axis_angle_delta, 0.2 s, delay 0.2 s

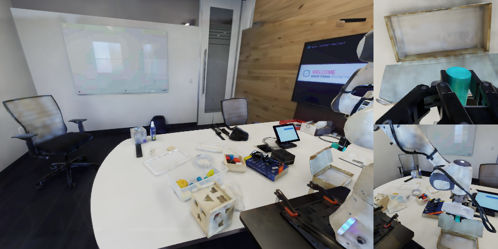R 345 -518 237, 12 2 -99, -10 100 0, 31. Camera -149 619 671, 90 -28 -35, -29 -96 2

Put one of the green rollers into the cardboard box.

position: -1.0 -8.9 -11.8; rotation: -0.06 0.21 0.97 8.1; gripper: 0.0
